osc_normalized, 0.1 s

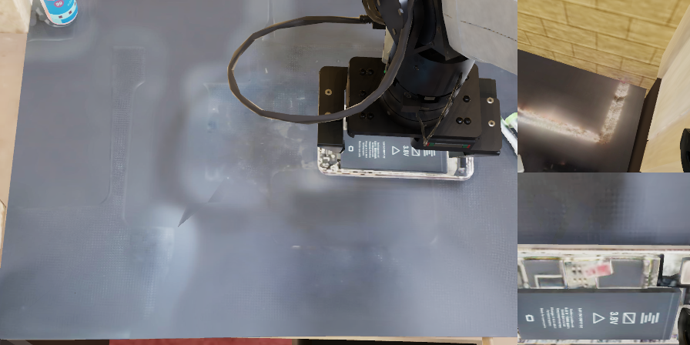R 261 -212 22, -1 2 -100, -36 -93 -1, 98. L 274 279 292, 81 1 -59, 3 -100 2, 98. Camera 32 -5 700, 33 -12 -94, -32 -95 1

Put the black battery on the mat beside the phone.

[0.000, 0.000, 0.000, 0.000, 0.000, 0.000, -1.00, 0.000, 0.000, 0.000, 0.000, 0.000, 0.000, -1.00]
